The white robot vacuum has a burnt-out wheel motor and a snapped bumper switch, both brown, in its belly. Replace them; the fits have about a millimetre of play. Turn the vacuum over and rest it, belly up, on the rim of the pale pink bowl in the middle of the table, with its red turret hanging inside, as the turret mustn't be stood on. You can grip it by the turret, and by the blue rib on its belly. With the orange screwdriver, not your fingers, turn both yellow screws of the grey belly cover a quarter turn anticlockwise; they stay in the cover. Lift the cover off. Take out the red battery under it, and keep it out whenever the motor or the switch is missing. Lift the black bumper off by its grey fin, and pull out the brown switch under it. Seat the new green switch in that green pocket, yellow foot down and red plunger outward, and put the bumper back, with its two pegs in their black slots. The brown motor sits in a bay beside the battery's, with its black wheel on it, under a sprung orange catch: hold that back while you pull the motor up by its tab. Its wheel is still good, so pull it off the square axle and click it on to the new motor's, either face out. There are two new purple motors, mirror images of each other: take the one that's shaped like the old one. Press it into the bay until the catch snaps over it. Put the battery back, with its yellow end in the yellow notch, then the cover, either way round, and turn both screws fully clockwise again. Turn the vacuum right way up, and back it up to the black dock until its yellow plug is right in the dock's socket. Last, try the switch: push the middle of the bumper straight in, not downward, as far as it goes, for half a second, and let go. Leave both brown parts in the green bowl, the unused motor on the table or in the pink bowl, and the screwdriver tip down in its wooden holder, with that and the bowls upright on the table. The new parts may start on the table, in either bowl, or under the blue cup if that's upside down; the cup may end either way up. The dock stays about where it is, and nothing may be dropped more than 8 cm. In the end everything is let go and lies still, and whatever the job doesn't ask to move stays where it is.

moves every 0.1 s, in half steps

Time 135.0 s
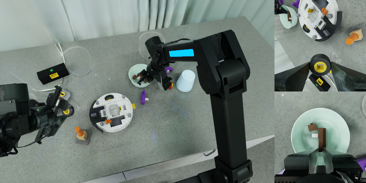C558 R512668374474594523567500574014 L447630312525580555458560432040

R503502503501500498510
R503500503
R504502501
hold
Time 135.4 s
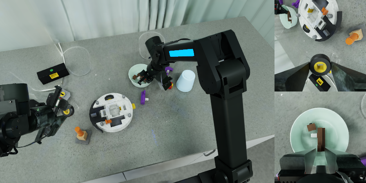C558 R513669375475594523568500574019 L447630312525580555458560432040

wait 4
R501480498
R504460495498500499500
R504446495499496498500
R501446496501490496500
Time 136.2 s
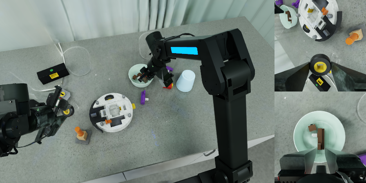C558 R513662374475594523566499575019 L447630312525580555458560432040

R500466485503466488500
R500480477505444481500
R497492472509426475507
R497494472509416474507
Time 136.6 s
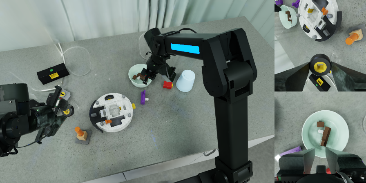C558 R513659371478596518536491593023 L447630312525580555458560432040

R497496472509410474500
R497496472509408474500
R500500469507408475500
R500500471505408474500
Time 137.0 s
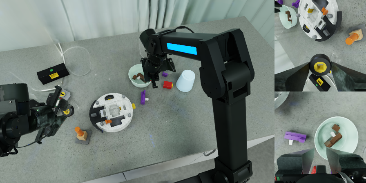C558 R512658365484598511480485597025 L447630312525580555458560432040

R500502471504408476500
R500500471504408478500
R500500471501408480500
R500500475501406480500
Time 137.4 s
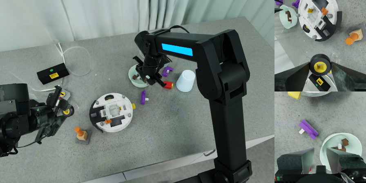C558 R512658360491599505429490570025 L447630312525580555458560432040

R499500475499406481500
R499500475498406483500
R498508479499416487500
R496516484499426489500
